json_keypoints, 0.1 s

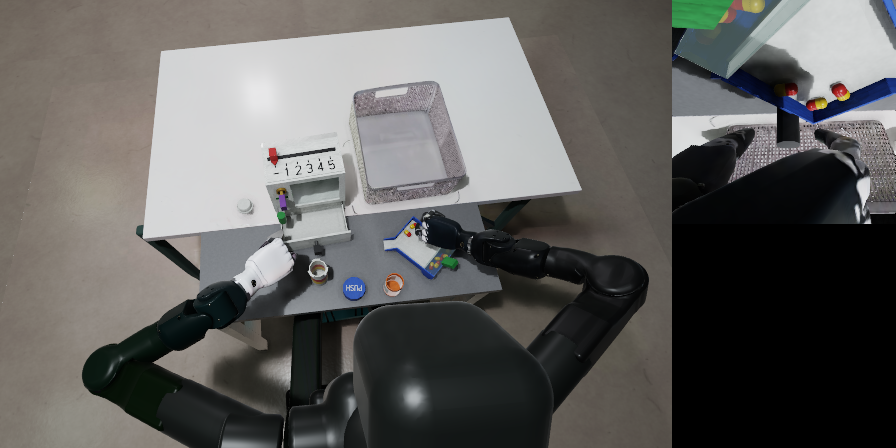R 470 -214 69, 62 -1 -79, 2 100 1, 54, tips -15 72 175, -17 143 184, -23 96 122, -42 99 120, -60 102 115. L 376 187 168, 54 5 -84, 36 -91 19, 18, tips -4 100 168, -6 141 178, 4 105 117, 24 109 118, 42 111 116. Camera 63 58 1043, 40 -1 -91, -8 -100 -2
{"right": {"points": [395.5, -213.4, 163.1, 469.0, -250.9, 68.5, 470.3, -177.4, 68.8], "thumb": [-15.2, 72.1, 175.1], "index": [-16.5, 143.2, 183.8], "middle": [-23.2, 95.9, 122.0], "ring": [-42.4, 99.3, 119.6], "little": [-60.4, 101.8, 115.0]}, "left": {"points": [311.3, 181.3, 268.2, 383.5, 169.2, 171.1, 369.5, 204.4, 164.0], "thumb": [-4.4, 100.4, 167.9], "index": [-5.7, 140.6, 177.8], "middle": [4.4, 105.1, 116.9], "ring": [24.0, 109.2, 117.7], "little": [41.9, 111.4, 116.2]}}

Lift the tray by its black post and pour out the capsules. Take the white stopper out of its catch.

{"right": {"points": [395.3, -212.8, 162.7, 468.4, -249.2, 67.8, 469.1, -177.8, 67.8]}, "left": {"points": [301.4, 204.9, 238.6, 376.8, 207.9, 144.8, 369.9, 226.4, 142.0], "thumb": [-4.4, 100.3, 167.9], "index": [-5.7, 140.3, 177.7]}}
